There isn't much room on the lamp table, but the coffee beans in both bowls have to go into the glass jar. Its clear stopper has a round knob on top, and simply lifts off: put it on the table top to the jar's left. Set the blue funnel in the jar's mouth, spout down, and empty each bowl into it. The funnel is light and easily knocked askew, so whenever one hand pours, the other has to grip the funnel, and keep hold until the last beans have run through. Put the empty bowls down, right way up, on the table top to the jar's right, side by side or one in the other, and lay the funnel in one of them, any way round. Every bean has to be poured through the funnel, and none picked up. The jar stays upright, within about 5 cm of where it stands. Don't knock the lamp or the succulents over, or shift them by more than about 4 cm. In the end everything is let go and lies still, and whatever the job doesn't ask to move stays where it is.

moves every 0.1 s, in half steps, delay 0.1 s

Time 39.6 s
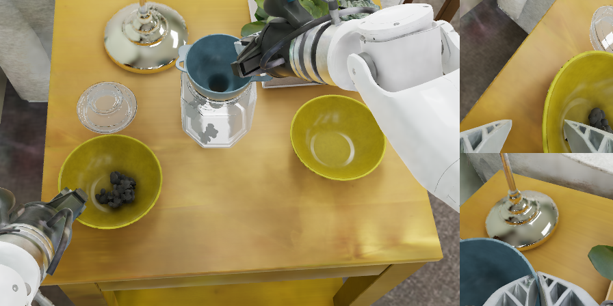C564 R516672374447566554579514560005e583604263 L455700322503577564572454551039e455611200

L503514520502500499461
L505504509502500499461
L502500503500500500475
L501500502500500500494
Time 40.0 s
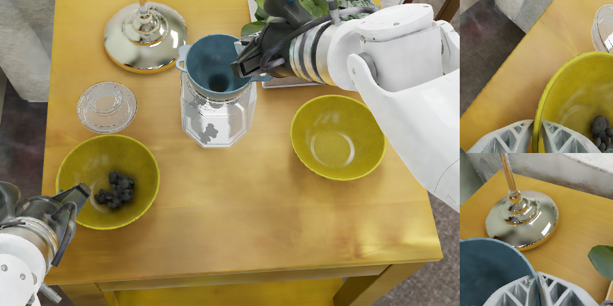C564 R516672374447566554579514560005e583604263 L456701324504576565572453551005e456613203

hold
hold
hold
L503478500
L504452502
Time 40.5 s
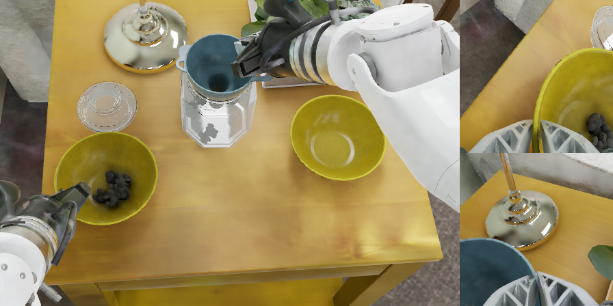C564 R516672374447566554579514560005e583604263 L456701324504577564572453552005e456612203

L502426516501500502496
L498412527502498506496
L504404540503498507496
L509402549505498506496
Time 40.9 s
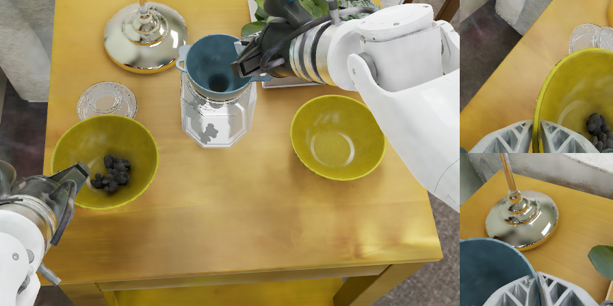C564 R516672374447566554579514560005e583604263 L457686327500577563572456553005e454611204

L509396557505496506496
L509394557505496506496
L512394557507498505496
L512396557505496506496
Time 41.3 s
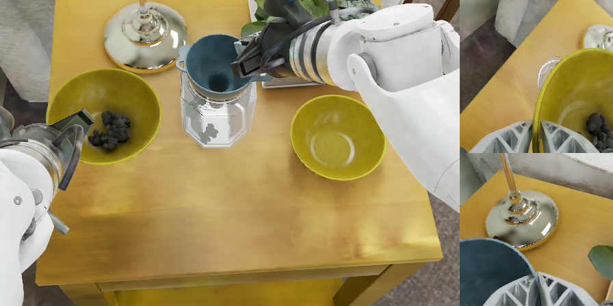C564 R516672374447566554579514560005e583604263 L458668336495577564573459555005e455612210

L510412548504496505496e514506550
L514426540505500503496
L507458522
L503480510
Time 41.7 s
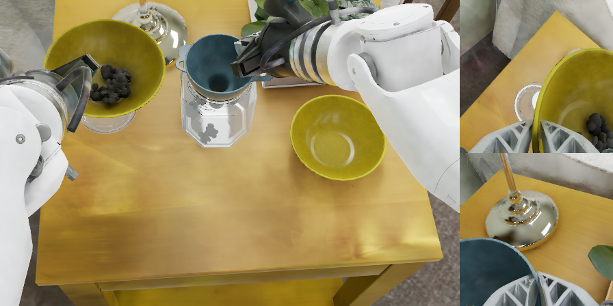C564 R516672374447566554579514560005e583604263 L459654344491575566573460555005e456612218

L502496503
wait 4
L507494512501500507496
L516490523501502517496
L528482542503504526496
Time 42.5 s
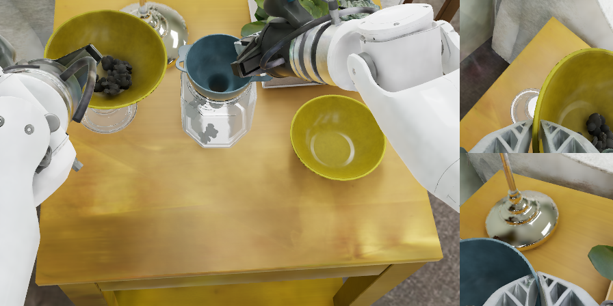C564 R516672374447566554579514560005e583604263 L460653346487574566576465555005e457613222

L533478551503504533496
L539476556505506535496
L541474554505506535496
L536476548506510533496
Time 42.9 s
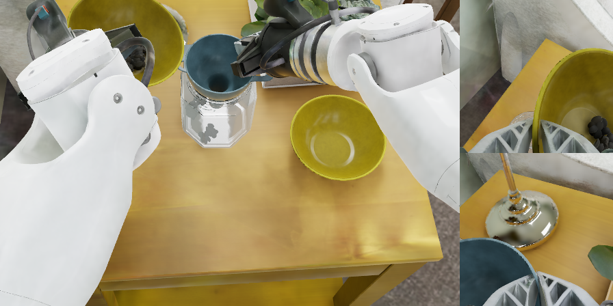C564 R516672374447566554579514560005e583604263 L466649355471568568584484552005e461613231

L532476541505516532496
L525480531505518532496
L524478530507522531496
L522482524507522531496
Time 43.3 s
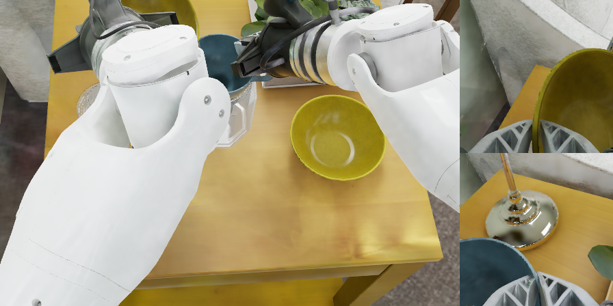C564 R516672374447566554579514560005e583604263 L473645363467557575592502540005e463611237

L516482520507520531496
L524484517508520529496
L525482516509522531496
L526484513510522528496
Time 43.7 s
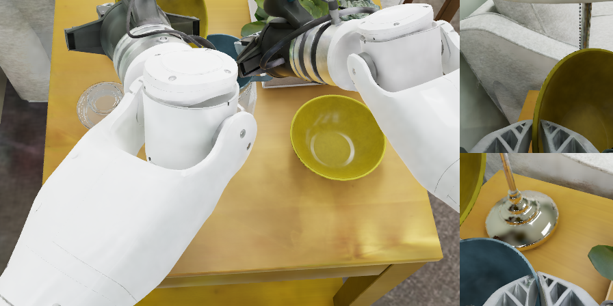C564 R516672374447566554579514560005e583604263 L477641367467545583594520526005e460609238

L524484511511520527496
L522486508512518524496
L522488505510516522496
L520488502512516521496
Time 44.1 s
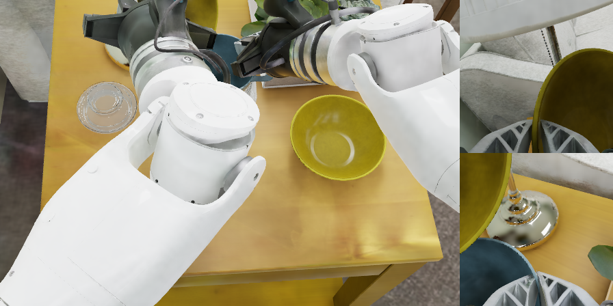C564 R516672374447566554579514560005e583604263 L482638369472533590592535516005e458607238

L522488503512516521496
L520492499511514520496
L519490498511512517496
L513492494511508517496
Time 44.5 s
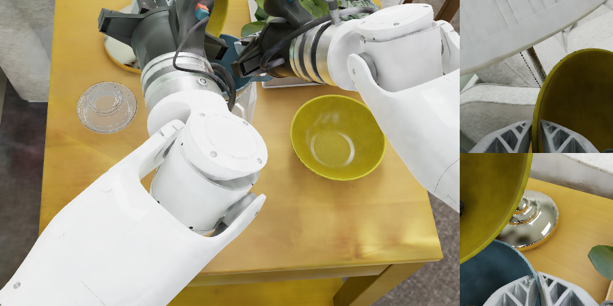C564 R516672374447566554579514560005e583604263 L487635369478521595588546510005e456606237

L514494492511506517496
L515496490511504517496
L517496489511504517496
L518498488510504515496
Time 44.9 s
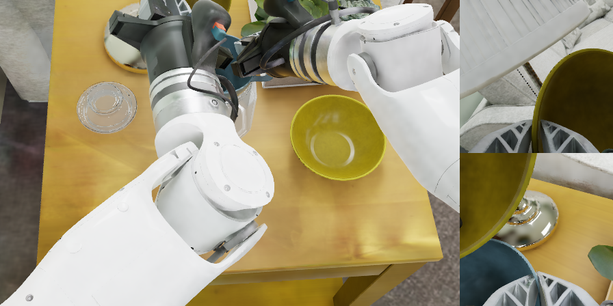C564 R516672374447566554579514560005e583604263 L491633367479510597582556512005e456606237

L518500488510504515496
L520500487511504514496
L520502487511504514496
L511504491505502509496
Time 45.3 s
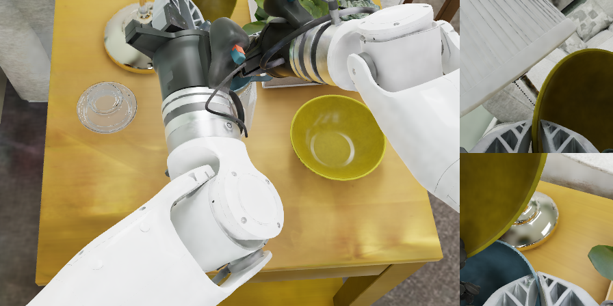C564 R516672374447566554579514560005e583604263 L494631365481500598576563515005e457607237

L509504493503502507496
L511498491507502509496
L512500490507502509496
L512502490507502509496
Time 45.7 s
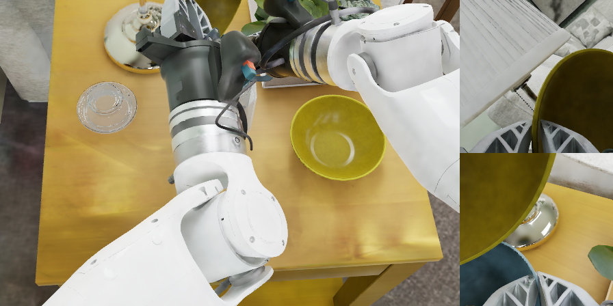C564 R516672374447566554579514560005e583604263 L496631363482495598572567517005e458608237

L512500490507504509496
L511504491506504508496
L503504495504502505496e505508493
hold
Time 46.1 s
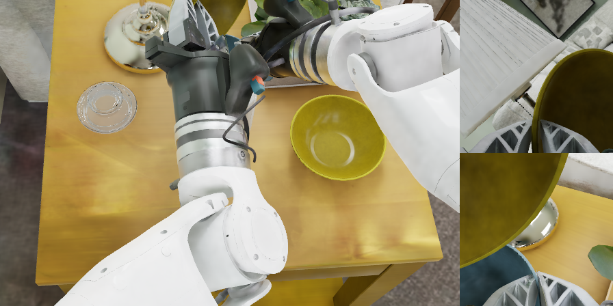C564 R516672374447566554579514560005e583604263 L499631362485489598569570518005e459608237

hold
hold
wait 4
L486494488495498494496
L471488477489496486496
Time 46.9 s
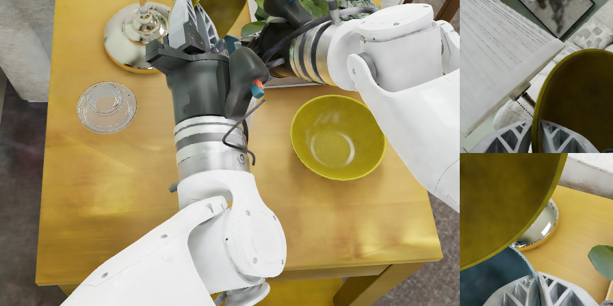C564 R516672374447566554579514560005e583604263 L498631361484491598570569517005e457608234

L456480464484494480496
L448476457481494477496
L465480469488496484496
L464480468488496484496
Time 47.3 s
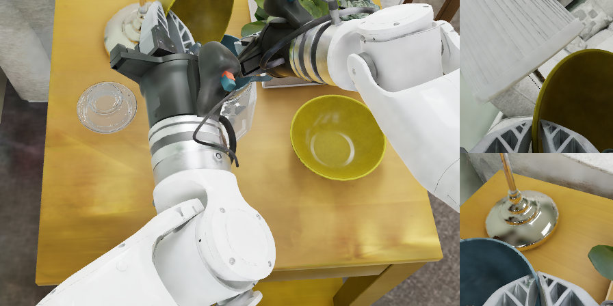C564 R516672374447566554579514560005e583604263 L489627355480505598579560513005e449603228

L455484459483494478496
L459478468489496486496
R500480500 L475490459492496486496
R500460500 L478506438488494482496
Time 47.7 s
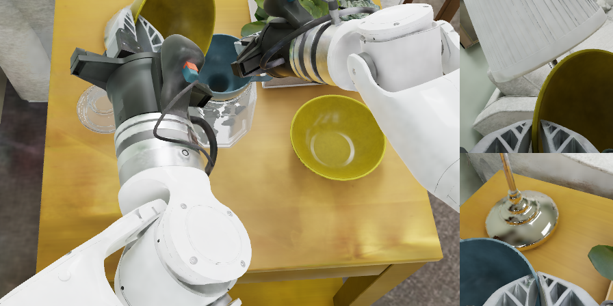C564 R517671374448566554579514559005e584604263 L482626347478517596586550511005e443596222

R498456501 L481504438489496483496
R498448501 L498516443491496482496
R500438500 L512530442491494482496e497500467
R497426502 L521538440489496480496e501508466
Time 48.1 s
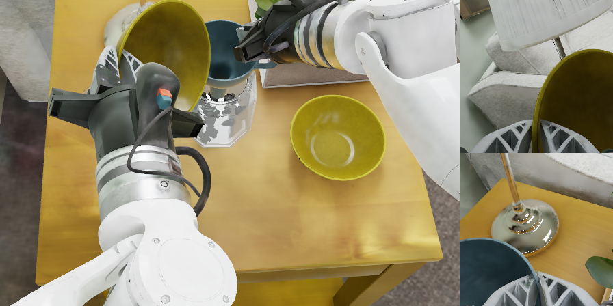C564 R517660374448566554579515559005e585606262 L481629335477527594591539511005e439593216

R506426501504500499496 L531544449490496478496
R513426500e524504501 L539550459487494477496
R517432502506500498496e527502504 L544548465487494477496
R545460502515500493496 L550544476490494478496
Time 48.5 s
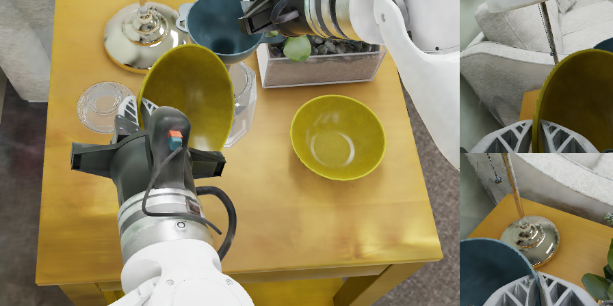C564 R518646374448566555579513560005e589607261 L488637327479537590596525512005e442598212

R567482500520500489496 L553548483490494478496
R581508492518500488496 L553550486490494478496
R581512489518500488496 L552548494490494478496
R580512485518500488496 L552546502490494478496
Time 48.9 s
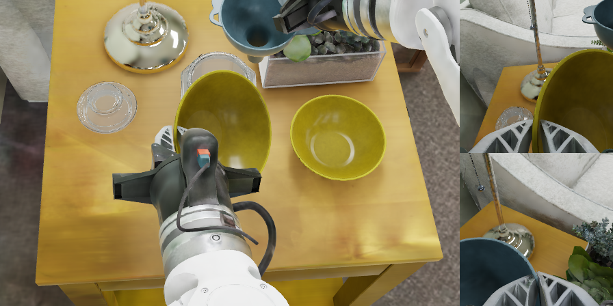C564 R532642374453560564580498561005e598612256 L498647324482547586598510515005e449606213

R579512483518500488496 L552544507490494478496
R550512488509500493496 L532526505494496487496e533530499
R549514484509500493496 L532524511494498487496e537530501
R557504482515500490496 L541536516491496482496
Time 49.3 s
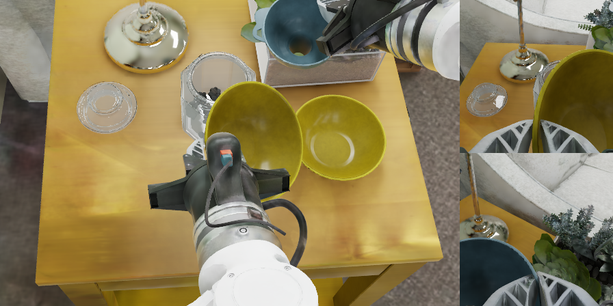C564 R543643372456556570579487560005e608616249 L506654326485553583598499518005e457613214

R575510476518500488496 L551544518488494479496
R550512483509500493496 L532522515494496487496
R551514480509502493496 L532520521494496487496
R558504477515500490496 L541532526492494481496
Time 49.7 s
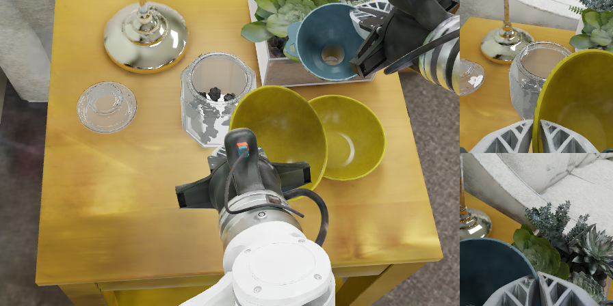C564 R553643368459551576578476558005e616618241 L514661328489560579597489522005e465619216

R573510470516500488496 L552536533490494478496
R549514478508500491496 L530520522494496487496
R545512477509500493496 L530518525496496488496
R554502472517500492496 L542532530493496482496
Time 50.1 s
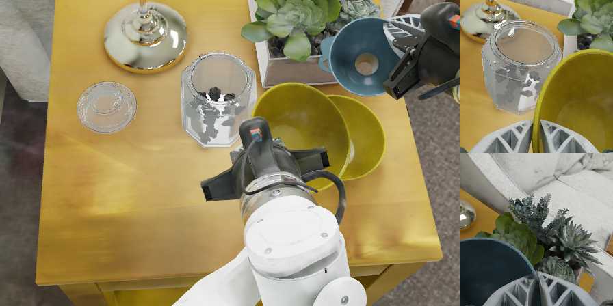C564 R564644364462545580576466556005e624619232 L522668333494566575594479526005e472622220

R571510464517502489496 L552536536490494478496
R544516472507500492496 L529520523494496487496
R542516469505500493496 L530518525496496488496
R551502467514500492496 L542532530491494482496
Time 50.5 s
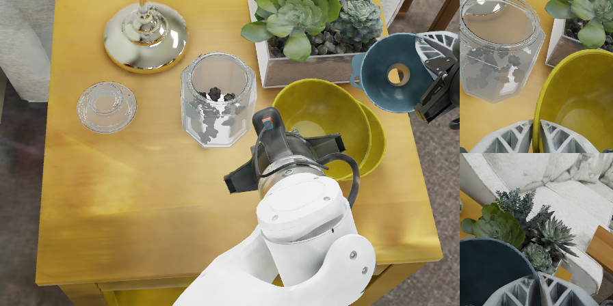C564 R574644359464540585574457552005e630618222 L530674338500570571590470530005e480624225

R564510459514500489496 L553536537490494478496
R557516457511500491496 L547538539491494479496
R551514464511500491496 L543542535492494481496
R533514474505500493496 L529530523494496487496e535502515
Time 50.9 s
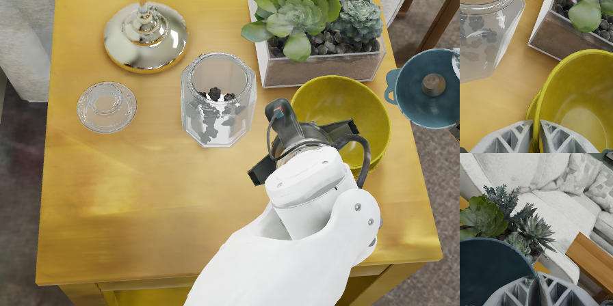C564 R586644352467532589571447546005e635616213 L540682345508574567583458536005e487624230

R514510486 L518528513497498493496
R502500496 L513532510498498494496
L507524505
L502520503
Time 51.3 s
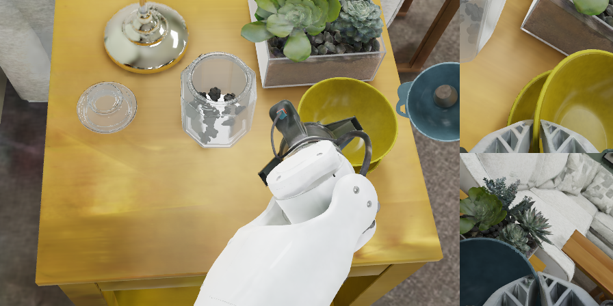C564 R587646351467533589571446546005e637615210 L542689346510575565581456539005e492625232

L504520505
L503524500
L503514500
L503510500
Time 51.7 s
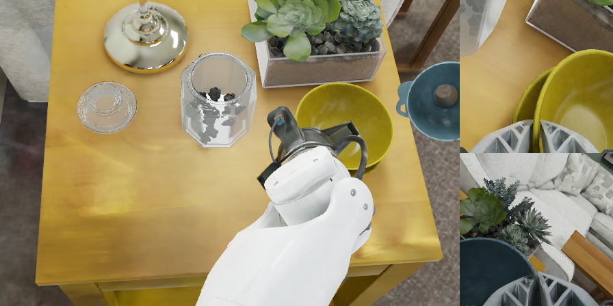C564 R587646351467533589571446546005e637615210 L543692347510575565581455539005e492625232

L502510503
L503512500
L503510500
L503510500
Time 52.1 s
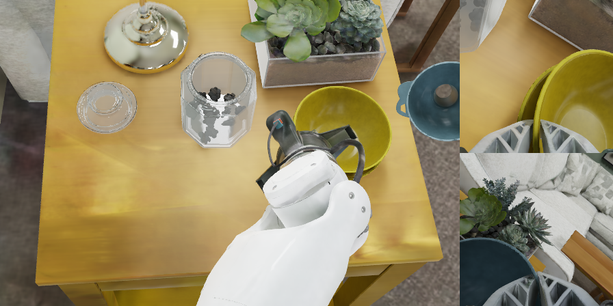C564 R587646351467533589571446546005e637615210 L543695347510575565581455539005e493625232

L503510500
L502506503
hold
L504498502
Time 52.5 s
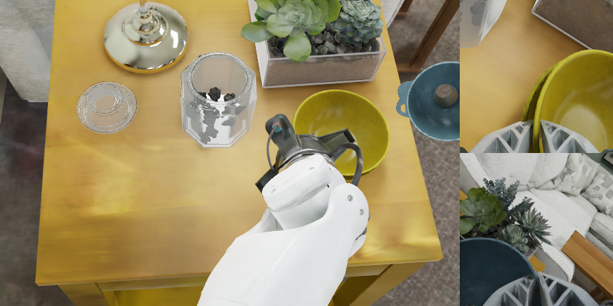C564 R587646351467533589571446546005e637615210 L543697347510575565581455539005e493625233

L503498500
L503498500
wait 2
L501498502500500500516
L500498500500500500516
L500500500500500500512
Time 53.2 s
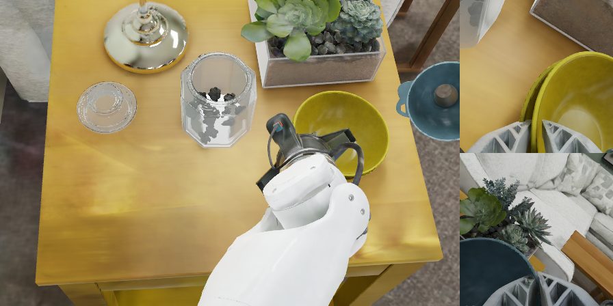C564 R587646351467533589571446546005e637615210 L543696347510575566581455538017e493625233

hold
hold
hold
hold
R477514500507500497496 L496484483
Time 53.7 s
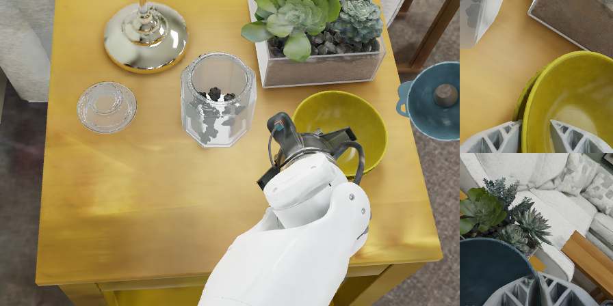C564 R587646351467533589571446546005e636616210 L543696347510575566581455538019e493625232

R454526501514500492496 L495464468
R432542495512498493496 L490458465
R432536501515498493496 L483462470
R432536501517500492496 L479466471
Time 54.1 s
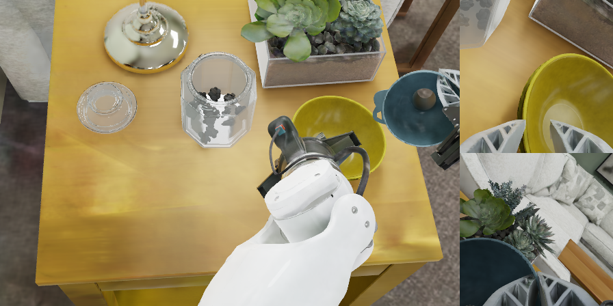C564 R578652351469525592566436540005e631618210 L541689341510575565581455538019e489626228

R456522502509500498496 L486480483
R453522502509498498496 L465484492
R445524505515500493496 L441482493
R428538499514500492496 L422480496
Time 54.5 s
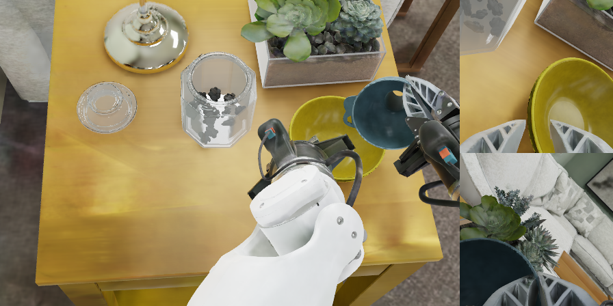C564 R568657350470517594562429533005e625621212 L535684339511575565581455538019e484625224

R443532502512500496496 L424480494
R460530504509498498496 L425480496
R470530504507500497496 L428480496
R477532503 L435482496
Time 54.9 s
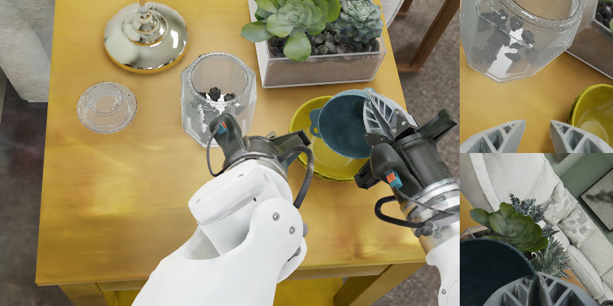C564 R560664350471511595559424527005e617624215 L521681338511575565581455538019e475623220

R481534502 L445484495
R493522503 L463488499e489496486
R494522502 L482494499e501502492
R493522503 L497498500
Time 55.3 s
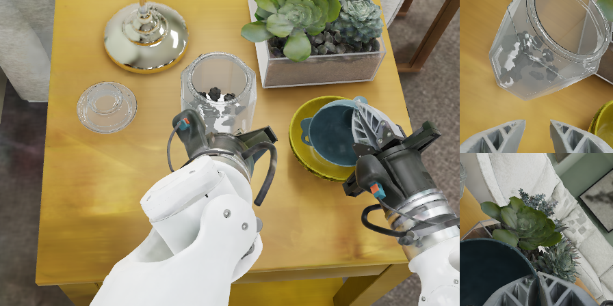C564 R559670351471511595559424527005e614625217 L513679337510575565581456539019e471622217

R493526501
R493512503
R494510502
R494508502
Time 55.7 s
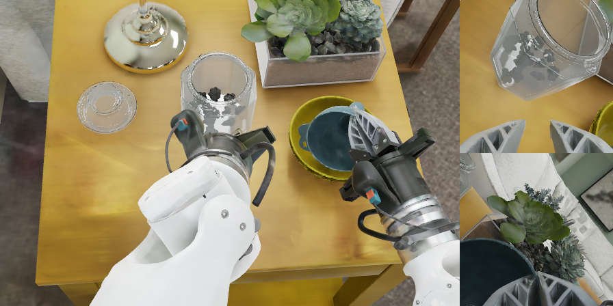C564 R559674351471511595559424527005e613625219 L513679337510575565581455539019e471622217

R493512501
R491510502
R493510503
R494508502
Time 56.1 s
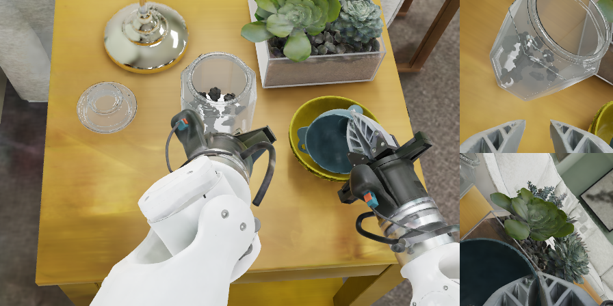C564 R559677350471511595559424527005e612625220 L513679337510575565581455539019e471622217

R494504502
R493500501
R494498502
R494498502
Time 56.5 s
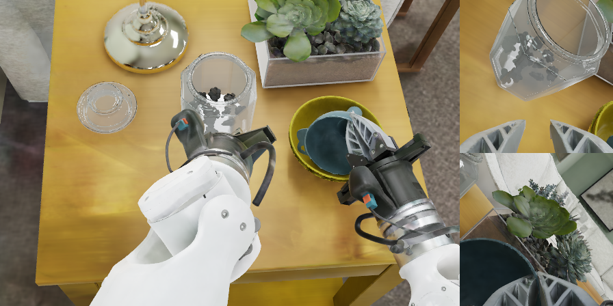C564 R559677351471511595559424527005e611625220 L513679337510575565581455539019e471622217

R494498502
R493498501
R496498501
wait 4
R500500500500500500531
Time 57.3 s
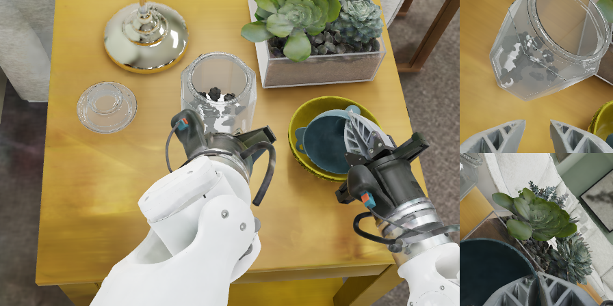C564 R558677351471511595559424527005e611625220 L513679337510575565581455539019e471622217

R500500500500500500531
R500502500500500500522
R500502500500500500505
hold
